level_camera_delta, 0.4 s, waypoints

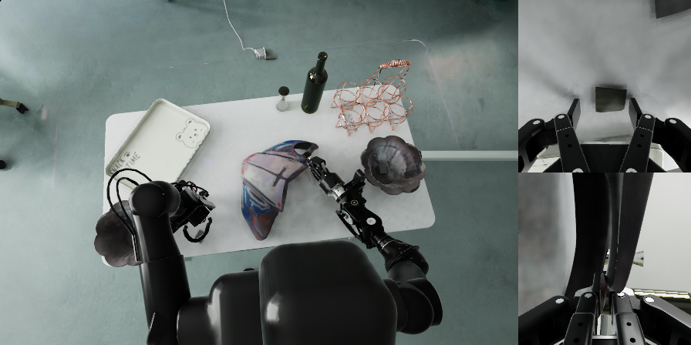R 164 1101 418, -53 20 82, -7 -98 19, 10. L -265 1156 254, -26 92 28, -72 1 -70, 61. Camera 1166, -1 95 31, 100 1 0

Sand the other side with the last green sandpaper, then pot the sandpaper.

R502509496498500498490 L500495498499501500499
